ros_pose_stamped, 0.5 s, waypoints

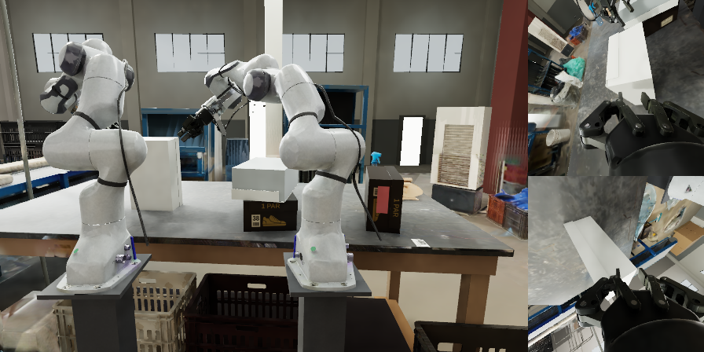R 594 214 338, -29 70 -65, -85 13 51, 44. L 634 505 337, 27 -71 -65, -86 12 -49, 44. Camera -883 -130 437, 98 -2 -19, -2 -100 0
right_pose: {position: {x: 0.5944, y: 0.2139, z: 0.3378}, orientation: {x: -0.518, y: 0.746, z: 0.408, w: 0.092}}
right_gripper: {position: 0.0435}
left_pose: {position: {x: 0.6343, y: 0.5047, z: 0.3370}, orientation: {x: 0.525, y: -0.742, z: 0.404, w: 0.107}}
left_gripper: {position: 0.0440}

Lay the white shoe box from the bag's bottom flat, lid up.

right_pose: {position: {x: 0.5996, y: 0.2430, z: 0.2467}, orientation: {x: -0.518, y: 0.747, z: 0.405, w: 0.098}}
right_gripper: {position: 0.0437}
left_pose: {position: {x: 0.6295, y: 0.4780, z: 0.2474}, orientation: {x: 0.519, y: -0.746, z: 0.405, w: 0.100}}
left_gripper: {position: 0.0443}
